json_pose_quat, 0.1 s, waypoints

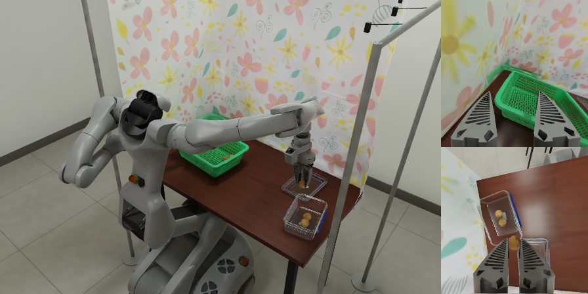R 437 -428 145, 1 -14 -99, 12 98 -14, 31. L 351 260 149, 92 1 -38, 14 -94 30, 119. Camera -803 -996 1237, 63 53 -56, 64 -77 0
{"right": {"position": [0.437, -0.428, 0.145], "rotation": [0.009, 0.060, 0.996, -0.070], "gripper": 0.031}, "left": {"position": [0.351, 0.260, 0.149], "rotation": [0.089, 0.820, 0.142, 0.548], "gripper": 0.119}}

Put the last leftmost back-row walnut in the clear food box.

{"right": {"position": [0.436, -0.438, 0.147], "rotation": [0.037, 0.060, 0.996, -0.053], "gripper": 0.000}}
